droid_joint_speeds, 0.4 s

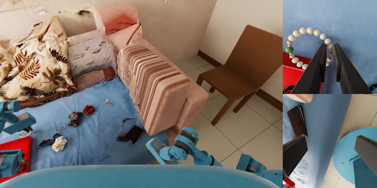R joints -76 87 38 -114 5 100 102, 310 -79 120, 32 18 -93, -68 -64 -36, 72. L joints -112 -68 85 -60 -14 75 -23, 497 733 25, 14 11 -98, 60 -80 0, 11. Torso joints 115. Base. Camera 60 -1 859, 68 -1 -74, -1 -100 1

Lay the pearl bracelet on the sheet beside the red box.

[0.00, 0.00, 0.00, 0.00, 0.00, 0.00, 0.00, 0.00, 0.01, 0.01, -0.02, -0.12, 0.00, 0.11, -0.01, 1.00, 0.000, 0.000, 0.000, 0.000]
